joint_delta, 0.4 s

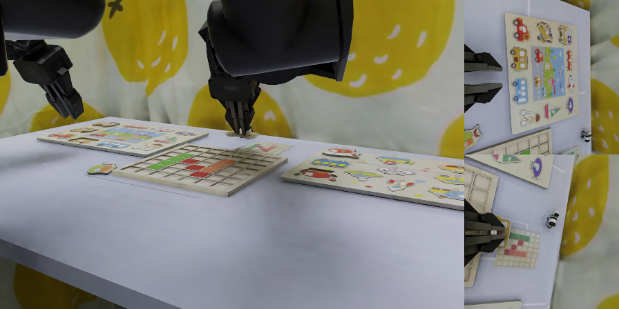R joints -11 -7 26 -107 -65 72 -61, 405 -22 57, 47 12 -87, 22 -98 -2, 7. L joints 43 32 11 -149 69 60 48, 229 249 87, 50 0 -87, 0 -100 0, 20. Camera -329 -446 218, 83 50 -25, 52 -85 0

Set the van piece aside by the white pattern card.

R439555549596515450472493 L500500500500500500500502
